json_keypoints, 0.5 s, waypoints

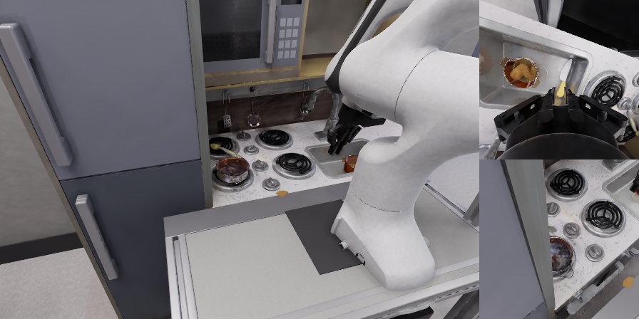R 343 -145 104, 7 18 -98, -26 95 16, 21. Camera -308 359 588, 79 -22 -57, -27 -96 0
{"arm": {"points": [334.6, -166.3, 221.5, 347.9, -164.3, 100.5, 337.5, -125.4, 106.9]}}

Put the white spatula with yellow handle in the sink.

{"arm": {"points": [346.8, -174.6, 168.8, 355.6, -148.8, 50.1, 354.3, -109.7, 66.0]}}
